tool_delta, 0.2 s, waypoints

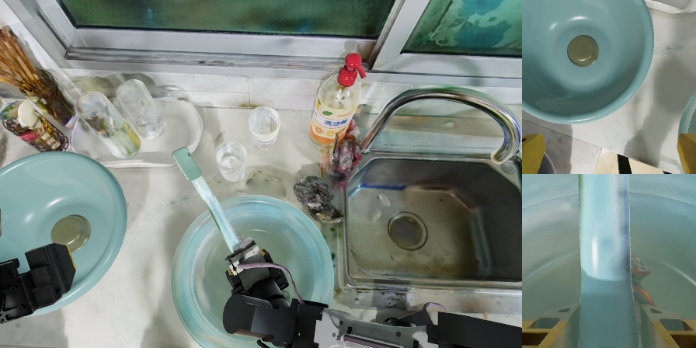R -27 712 89, -39 63 67, 86 -2 51, 36. L -306 448 43, -14 89 43, 95 0 30, 86. Camera 754, 1 93 37, 100 -1 0

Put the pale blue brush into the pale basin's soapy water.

R500500500500500500499 L500500500500500500499
